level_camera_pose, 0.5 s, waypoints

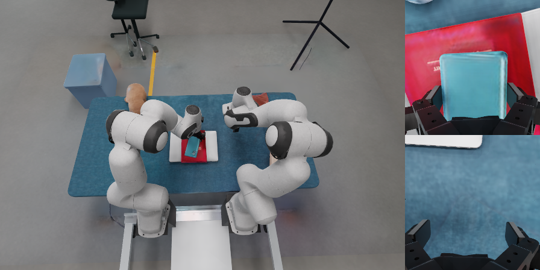R 204 1138 660, -1 100 0, -5 0 100, 85. L -42 1209 595, 0 100 -1, 98 0 -19, 71. Camera 1253, 1 89 46, 100 -1 0
R551785415499600500495500600085 L490802399500600499598500481071

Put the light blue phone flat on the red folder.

R551785415500600500495500600085 L490803399500600500598500481085
